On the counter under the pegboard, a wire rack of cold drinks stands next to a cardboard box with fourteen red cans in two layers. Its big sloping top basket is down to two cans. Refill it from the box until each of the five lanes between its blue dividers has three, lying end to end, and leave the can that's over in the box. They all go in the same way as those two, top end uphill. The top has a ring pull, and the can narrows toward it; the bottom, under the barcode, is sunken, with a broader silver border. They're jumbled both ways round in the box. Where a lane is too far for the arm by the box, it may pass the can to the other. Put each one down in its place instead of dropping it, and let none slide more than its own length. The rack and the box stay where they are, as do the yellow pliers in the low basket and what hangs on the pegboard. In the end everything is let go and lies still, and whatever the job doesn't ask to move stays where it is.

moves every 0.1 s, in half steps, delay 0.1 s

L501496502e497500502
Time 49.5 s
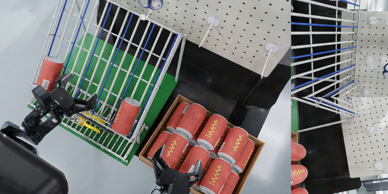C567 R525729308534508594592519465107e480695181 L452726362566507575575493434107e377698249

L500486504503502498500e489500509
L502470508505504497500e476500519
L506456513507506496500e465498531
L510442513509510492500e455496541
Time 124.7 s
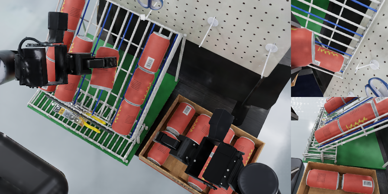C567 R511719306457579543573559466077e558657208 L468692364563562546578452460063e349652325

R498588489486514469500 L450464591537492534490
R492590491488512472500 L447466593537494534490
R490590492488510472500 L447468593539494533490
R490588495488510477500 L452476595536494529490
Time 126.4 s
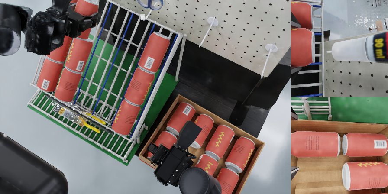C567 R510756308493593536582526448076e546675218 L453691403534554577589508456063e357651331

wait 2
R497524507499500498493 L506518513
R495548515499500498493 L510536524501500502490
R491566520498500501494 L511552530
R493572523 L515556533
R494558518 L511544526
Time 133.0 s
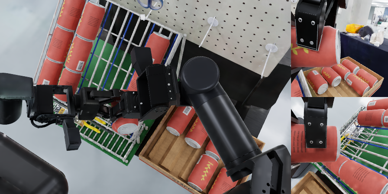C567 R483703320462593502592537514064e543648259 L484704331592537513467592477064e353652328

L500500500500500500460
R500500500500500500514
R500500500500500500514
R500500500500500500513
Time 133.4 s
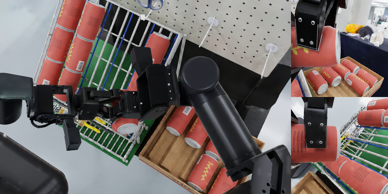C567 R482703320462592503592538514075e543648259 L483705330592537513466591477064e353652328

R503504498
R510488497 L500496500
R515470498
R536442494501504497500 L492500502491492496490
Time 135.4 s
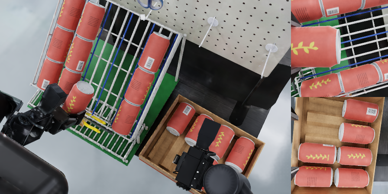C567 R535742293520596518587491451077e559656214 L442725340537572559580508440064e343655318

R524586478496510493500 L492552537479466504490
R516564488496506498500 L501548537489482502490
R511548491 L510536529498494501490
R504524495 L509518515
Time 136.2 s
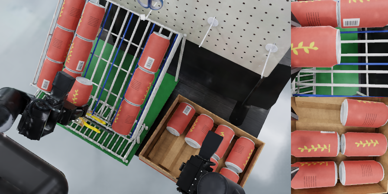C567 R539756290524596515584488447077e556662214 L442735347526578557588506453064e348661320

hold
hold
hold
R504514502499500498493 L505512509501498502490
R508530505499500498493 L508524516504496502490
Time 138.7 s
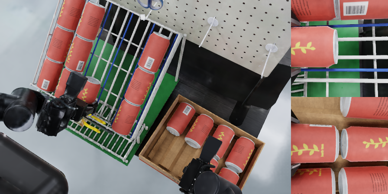C567 R543773292524596515584487447064e551669220 L446746353523577560589509455071e354668320

R499478503500500500460 L479452450501502502500
R499458505 L472436430503506501500
R501416513 L489432436516524504500
R502386520 L502436450527540509500
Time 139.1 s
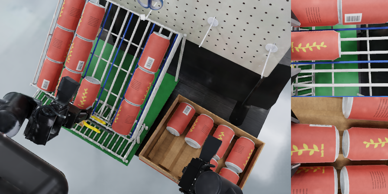C567 R542766291524596513584486447064e553666218 L443734344526573563585513449071e350664319

R496370528504496500490 L518446464533550513500
R488370531504494502490 L527450479539556514500
R460384538505484511490 L529454482541558513500
R441398545506476517490 L530454484541556513500
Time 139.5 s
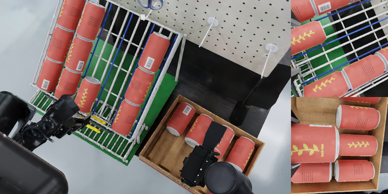C567 R538742295519597514587490451064e557659218 L449723339547557567558537427071e347659320

R420414549506468522490 L530456484541556513500
R413424553507466524490 L532454483541556513500
R406430553506464525490 L527456483541556513500
R406432553503466524490 L528456485539558511500
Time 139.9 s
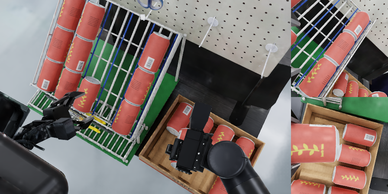C567 R519728303497598519596508474064e557655226 L457713335570543557521564426071e345654321

R407432554499468522490 L527458486539556514500
R404432554497468523490 L527458486541554513500
R403434552495468522490e462492596 L528456485539556511500
R405436551495468522490e454488598 L523462488539556514500
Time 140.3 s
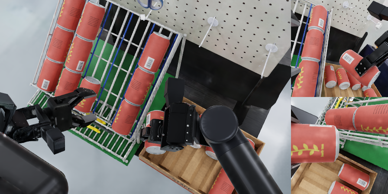C567 R496714313474596510596526499064e551652244 L465703330588536531483585451071e341646321

R414442547495472519490 L520466498537546510500
R429448541496478516490 L518470499530538507500
R451466527496484509490 L513478499520528506500
R467476520499490505490 L509482504514518503500
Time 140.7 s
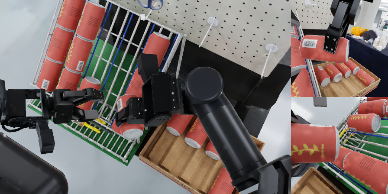C567 R484706319464593503593536511064e545650256 L468698329592536515468591473071e340643321

R486486511 L503490505507508500500
R494492506 L499498505
R498496501
R498496501
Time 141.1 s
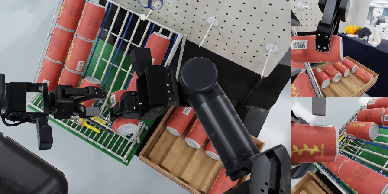C567 R482704320463593502592537513064e543649260 L469697329592536512467592477071e340642321

hold
hold
hold
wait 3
L519508500500500500517
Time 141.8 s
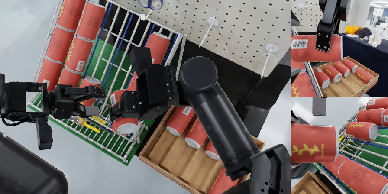C567 R482704321463593502592537513064e543648260 L469698330592536513467592477073e342644323

L536516502500498500518
L555524502498498501513
L565528503
L556522504
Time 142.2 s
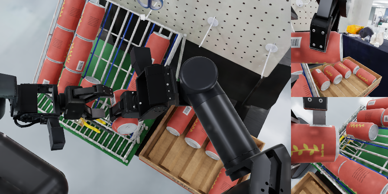C567 R482704321463593502592537513064e543648260 L480702331592536514467592476088e349648326

L542516503
L521510504
L507504500
hold
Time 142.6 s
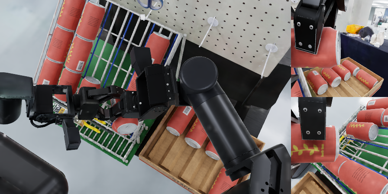C567 R482704321463593502592537513064e543648260 L483704331592536514467592476088e353652329

hold
hold
L504502500500500500460
L504502500500500500460
L503500501500500500460
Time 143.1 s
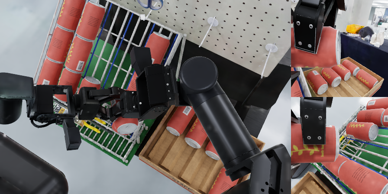C567 R482704321463593502592537513064e543648260 L484704331592536513467592476064e354652329

L503500501500500500460
L503500501500500500460
L500500500500500500460
R500500500500500500514
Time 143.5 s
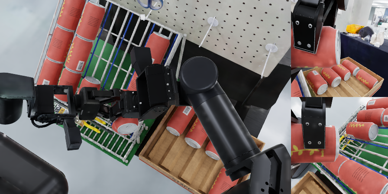C567 R482704321463593502592537513064e543648260 L484704331592536513467592476064e354652329

R500500500500500500514
R500500500500500500513
R502500499
R509482499 L501496502
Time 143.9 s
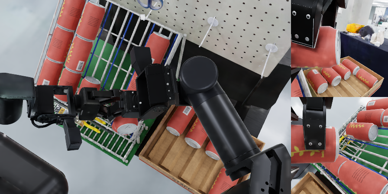C567 R482704321462593502592537513077e543647259 L484704331592537513467591476064e354652329

R518464499
R546440491503502498500 L494498506491494496490
R565426480507506496500 L488498512481488493490
R591454461514514492500e570460415 L476500522465476488490
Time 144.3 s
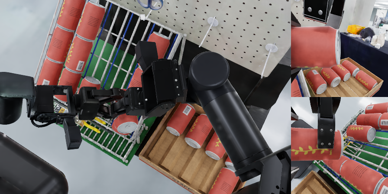C567 R489692318462592505592537512077e549643253 L483704332592535515471590468064e352652328

R603488442519518489500e575486380 L465502531451466485490
R606532431514522480500 L458502535446460484490
R591558433508526479500 L458502535443456483490
R579578433500528477500 L458502535444452485490
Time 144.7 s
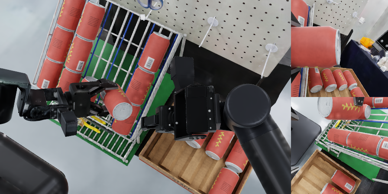C567 R512698306479596521598521498077e560641231 L474705341589534531500568427064e347651324

R577582437497528476500 L458502535448450487490
R571588440496528474500 L458500535450448491490
R571594440493530474500 L458500535451446492490
R566596439492528475500 L460498534455444495490
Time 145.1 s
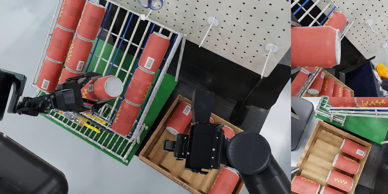C567 R528715296503598522597502477077e562646217 L464706348574544550537535414064e345650323

R564598440492528475500 L461500533457442498490
R563598441490528476500 L465498531460440503490
R560600440490528476500 L469496530462438507490
R559600448491526477500 L477496535465440507490
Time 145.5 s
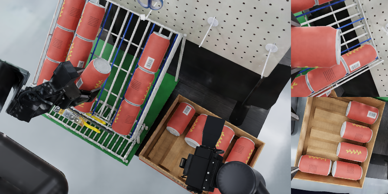C567 R540731288523596516591485460077e561650210 L456708353549562561569515429064e348652324

R556602450491524482500 L478502541468442510490
R549596461492518486500 L490522548476454507490
R541590468494514490500 L503536555481466504490
R528568481496508493500 L505540544489482502490
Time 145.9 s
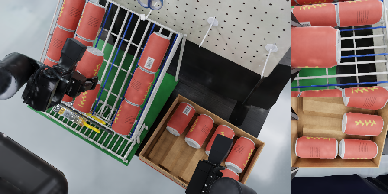C567 R552751281536593508582473449077e559656209 L452714363523577560589509455064e356657328

R517552485 L514530534497494499490
R508526493 L509518515
R503510493 L505508504
R500504496
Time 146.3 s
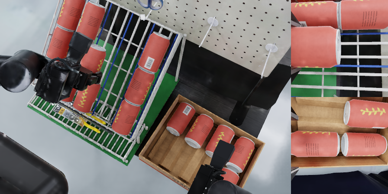C567 R553755280537593507581472449077e558658210 L454717366521578559590509456064e359659328

R500504496
R500504496
R500504496
R501502497
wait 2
R506516499501500502493 L502512508
R511530498502502503493 L507524515
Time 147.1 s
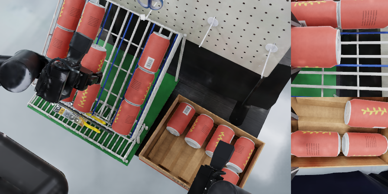C567 R554756280536593508581473449076e558659211 L454718367522577559589508456064e360659329

R519548496501502502494 L508538521
R522560498501500502500 L509546523
R520558498 L508546521
R518550499 L507540519
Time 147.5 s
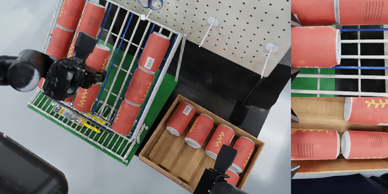C567 R558768280535593509582474448071e556662213 L457726372522577560589508456064e363662329

R513536502 L506530513
R511528498 L503522510
R506514499 L502512503
R502504499 L498504501
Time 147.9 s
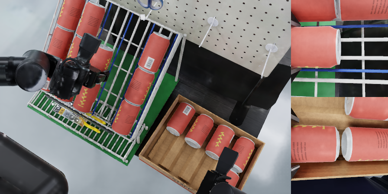C567 R560773280535593508581474448071e555664215 L457729374522577559590508456064e365664329

hold
hold
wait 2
R500500500500500500460 L499502498500500500514
R500500500500500500460 L499502498500500500507
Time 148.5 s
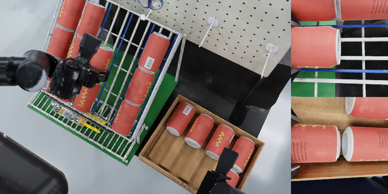C567 R560773280535593508581474448064e555664215 L457729374522577559589508456064e365663329

R500498500500500500460 L494490487500500500505
R500498500500500500460 L490480476
R498478504501500502460 L480460456
R496458505 L474444438501502502500
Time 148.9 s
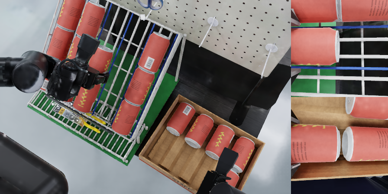C567 R559772279534594508582475448064e555663214 L456724370522577560590508456071e362662328

R499416517 L483444433514520503500
R498386524 L493450439525536506500
R489372532503498501490 L502466445531546509500
R481372535504496502490 L510474454534550510500
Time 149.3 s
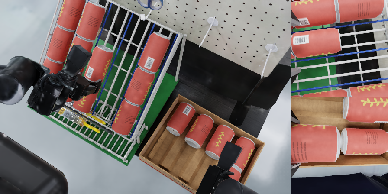C567 R556750282533594506582475449064e559656212 L455713357536566566574523437071e354657326

R455388546506486510490 L513480459537554510500
R434402554506478517490 L515482463538556509500
R413420557504474521490 L512486462537554510500
R409430562505472523490 L512486462537554510500
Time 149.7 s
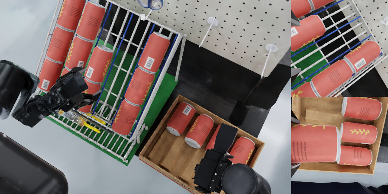C567 R543735289520597511590486459064e561651214 L459708351556551565547544424071e349653325

R402438562504470526490 L513486464538556509500
R402440562504472526490 L510486463536556509500
R400442563503472524490 L510488463536554509500
R399442561501472525490 L512486465537554508500
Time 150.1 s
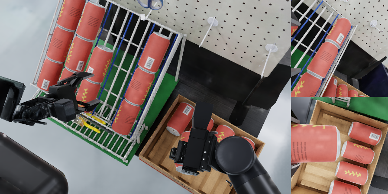C567 R522724300498599513598504479064e559650226 L463704344579538549512568428071e343648322

R399440561501472525490 L512490465535556507500
R401440560501474525490e469502584 L508490471536556509500
R399442561498474524490e461500589 L508490474536554509500
R398444559498474524490 L511488475536552506500
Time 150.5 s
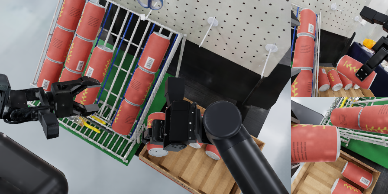C567 R500713310477597508597523498064e553650243 L467700335592532521482585450071e340644320

R411448554499476522490 L510490482531544505500
R425456543499480517490 L507490489524536504500
R449470531500488512490 L508490493517526501500
R464478522500492507490 L507492496512518500500
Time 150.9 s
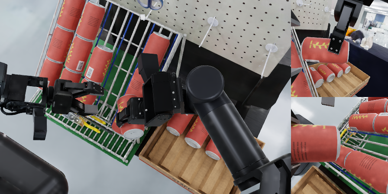C567 R484705319464593503593536512064e545648257 L468698331594533499468591474071e340642321

R484486512500496504490 L503498498505510501500
R494490506
R501496502
R499496503
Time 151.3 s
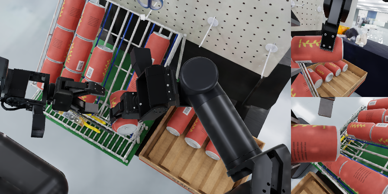C567 R482704320463593502592537513064e543648259 L468698331594533497467591477071e341642322

R499496503
R499496503
hold
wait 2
L517508497500498500517
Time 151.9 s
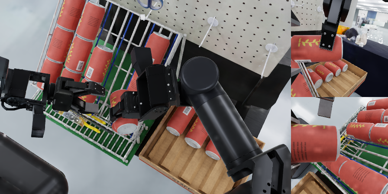C567 R482703320462593503592537513064e543648259 L469698331594533497467592477071e342644323

L535516495499498498517
L553524491497500499513
L561530493
L554522493
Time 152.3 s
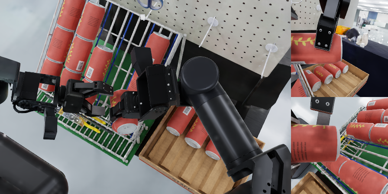C567 R482703320462593503592537513064e543648259 L478701331594533498468592476088e348648326

L542516496
L521510499
L504504500
hold
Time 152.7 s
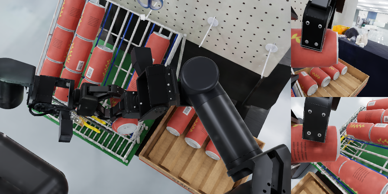C567 R482703320462593503592537513064e543648259 L484703330594533497468592476088e353652328

hold
hold
L498502501500498500460
L501502502500498500460
L500500500500500500460
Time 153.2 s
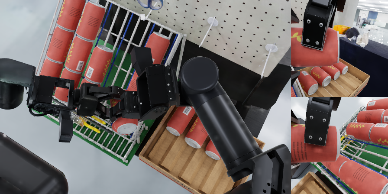C567 R482703320462593503592537513064e543648259 L483704330594533498467591476064e353652328

L500500500500500500460
L502498499500500500460
L502498499500500500460
R500500500500500500514
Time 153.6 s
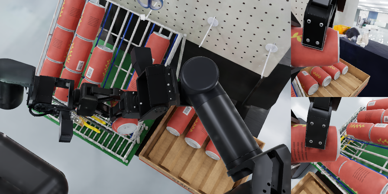C567 R482703320462593503592537513064e543648259 L483704330594533498467591476064e353652328

R502500499500500500514
R502498499500500500513 L500500500
hold
R508488498
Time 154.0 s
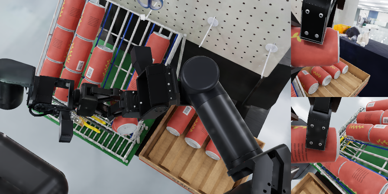C567 R482703320462592503592538513077e544647259 L483704330594534498467591476064e353652328

R512474497 L501498502
R533450496501502497500 L498494508491494496490
R548436494e528438488 L493492516482488494490
R580460489502510492500e540448466 L486490534470478493490
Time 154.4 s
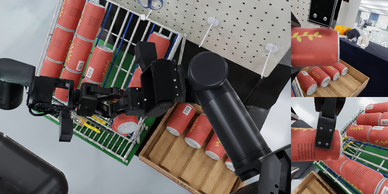C567 R487693319461592503592538512077e547642256 L483703331595531500470590469064e352652327

R602492483503518486500 L480486547459470490490
R609526476502524485500 L476482557452464487490
R604540475503524486500 L476482557451460488490
R596554477502524487500 L474482558452458490490
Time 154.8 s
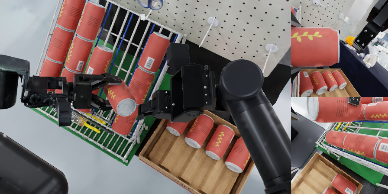C567 R511697316474596512596527497077e555639245 L478699344595526518494572430064e348651325

R589560481502526487500 L477480554453456489490
R582570485502526487500 L478480556454454490490
R581574486502526487500 L477478554455454492490
R575580489502526487500 L477476554458450493490
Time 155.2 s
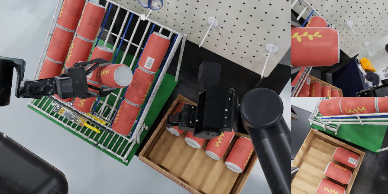C567 R527709314485597517597518482077e559643236 L473697354588529538522546414064e346650324

R572582491502526487500 L478474553461448493490
R569586491502528487500 L482474551463448497490
R570588493502528487500 L483470553465448500490
R563590492502526487500 L485466553469446503490
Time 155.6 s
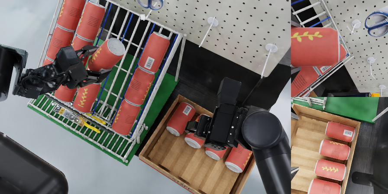C567 R542725314499598522593509464077e559649230 L467695365567544559557521420064e349650326

R560592494502524487500 L486466555471444506490
R552594494498520489500 L492476556474448507490
R546594495498518492500 L495482561475450506490
R532584499499514494500 L503506563481462504490
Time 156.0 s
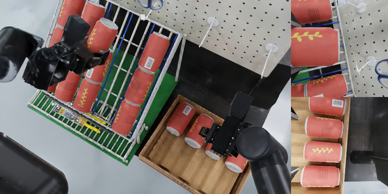C567 R554742315511597523587502450077e557655230 L463693376537562569583510446064e358652331

R524578497500510496500 L512522563488472503490
R512558500 L511532545492484502490
R507544496 L513528529
R503522498 L508514516
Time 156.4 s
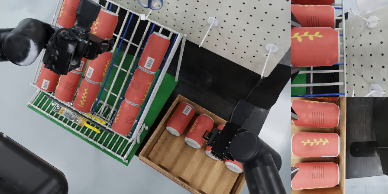C567 R558754316513596523584501446077e554659232 L465698385528567569589509456064e367655334

R500512496 L504504507
R498504497
R498504497
R500504496
R500504496
R500504496
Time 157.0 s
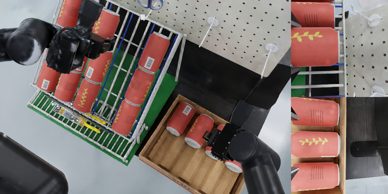C567 R558755316513597522584501446077e553660233 L465699386528567569589509456064e367656334

hold
hold
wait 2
R503526505499500498493 L505518511
R506550510499500498493 L510536524
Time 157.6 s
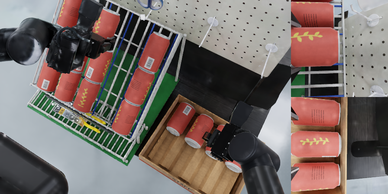C567 R558758316514596522584500446074e551662236 L466700388528566570589509456064e369657334

R505570511498500501495 L511552530
R509574511 L513558529498502501490
R509560506 L509548523
R505544504 L504534514
